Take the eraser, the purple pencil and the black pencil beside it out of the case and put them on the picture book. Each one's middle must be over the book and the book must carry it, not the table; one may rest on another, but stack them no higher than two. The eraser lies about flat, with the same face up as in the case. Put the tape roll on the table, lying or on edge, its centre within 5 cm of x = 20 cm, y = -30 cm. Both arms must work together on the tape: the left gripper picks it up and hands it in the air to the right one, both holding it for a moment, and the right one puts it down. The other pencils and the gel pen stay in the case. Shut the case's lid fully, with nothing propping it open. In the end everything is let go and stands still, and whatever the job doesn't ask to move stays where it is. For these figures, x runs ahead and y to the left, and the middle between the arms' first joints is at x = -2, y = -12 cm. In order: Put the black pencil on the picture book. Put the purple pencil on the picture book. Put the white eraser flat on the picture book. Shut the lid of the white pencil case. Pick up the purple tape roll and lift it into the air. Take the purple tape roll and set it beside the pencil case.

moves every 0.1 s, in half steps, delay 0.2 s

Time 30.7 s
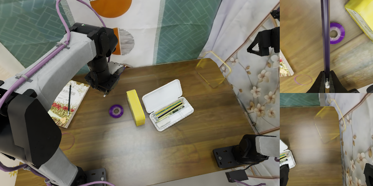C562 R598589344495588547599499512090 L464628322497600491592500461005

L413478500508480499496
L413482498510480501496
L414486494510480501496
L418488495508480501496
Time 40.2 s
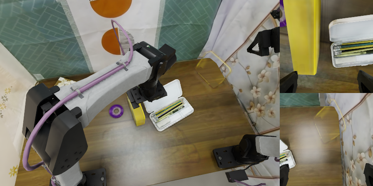C562 R598589344495588547599499512090 L510632314500600500591500542075

L574532462493484505500
L567554465493486505500
L559574468493486507500
L548582476493486507500
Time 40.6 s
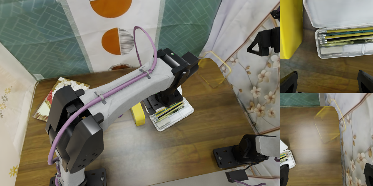C562 R598589344495588547599499512090 L522633309501600500589499546075

L534594489495490505500
L519596497495492503500
L506596499495494503500
L504582499495496503500
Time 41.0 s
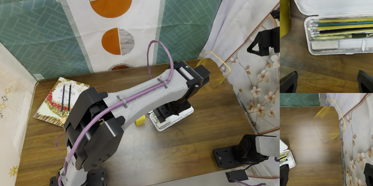C562 R598589344495588547599499512090 L528642306499600499587501549075

L504576499
L504570499
L501568496495496503500
L499568494495496505500
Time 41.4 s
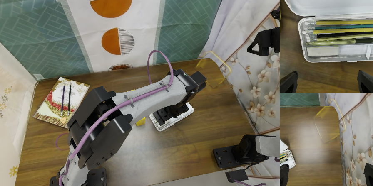C562 R598589344495588547599499512090 L528649306500600499587501550075

L497564494495496505500
L497556494495498505500
L495554493495498505500
L495556491495498505500
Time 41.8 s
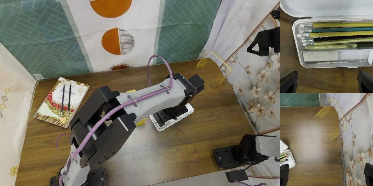C562 R598589344495588547599499512090 L528653307500600500586500550075

L493560491493498507500
L493556491493498507500
L493550491493498507500
L491544489493498507500
